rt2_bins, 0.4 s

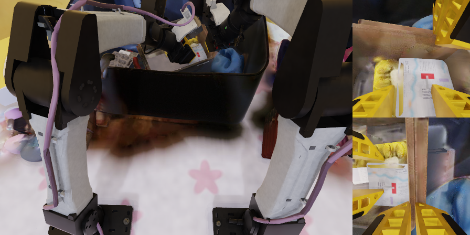R 499 -117 115, 34 31 -89, 46 -88 -13, 4. L 510 -45 93, 34 -70 -63, -92 -39 -6, 44. Camera 39 -18 530, 44 3 -90, 2 -100 -2

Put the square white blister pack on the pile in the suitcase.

0 128 128 128 128 128 128 255 120 125 128 118 145 127 136
